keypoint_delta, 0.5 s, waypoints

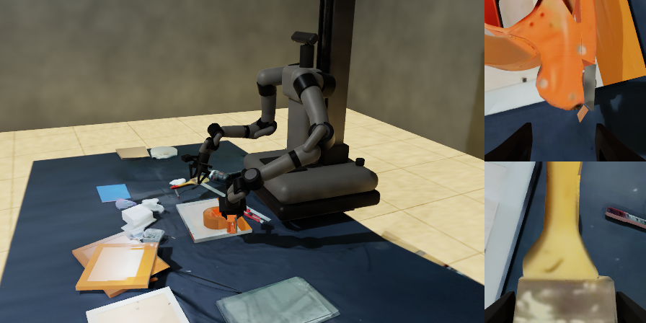R -220 779 1882, -33 91 -24, -61 -1 79, 60. L -40 777 1501, -4 87 49, 100 -1 10, 38. Camera 880, 0 34 94, 100 0 0

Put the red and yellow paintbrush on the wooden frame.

R488508468510502523541502437 L517493520501504495493505486
